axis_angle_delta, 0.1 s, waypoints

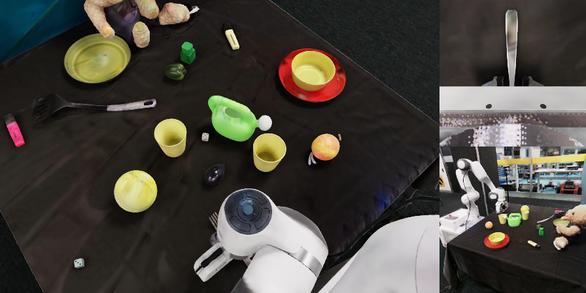R 321 124 18, 0 0 -100, 2 100 0, 31. Camera 244 245 761, 35 -30 -89, -64 -77 1

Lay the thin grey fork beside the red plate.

position: 0.0 -0.2 -0.2; rotation: -0.97 0.21 0.15 1.3; gripper: 3.2
